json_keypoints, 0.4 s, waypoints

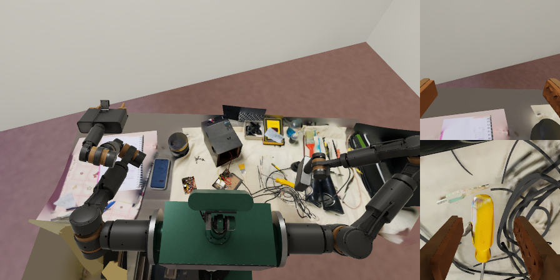R 313 -409 68, -1 0 -100, -95 32 1, 35. L 456 403 469, 93 2 -38, 2 -100 -1, 72. Camera -130 32 1237, 50 -1 -87, 2 -100 2
{"right": {"points": [314.4, -409.3, 187.7, 339.3, -418.3, 67.5, 287.1, -400.6, 68.0]}, "left": {"points": [344.5, 400.0, 514.5, 456.6, 356.9, 468.9, 454.5, 448.8, 469.6]}}

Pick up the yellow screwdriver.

{"right": {"points": [315.1, -422.0, 175.8, 338.6, -430.8, 55.6, 288.9, -413.3, 56.1]}, "left": {"points": [344.5, 400.1, 514.4, 456.6, 357.0, 468.9, 454.5, 448.9, 469.6]}}
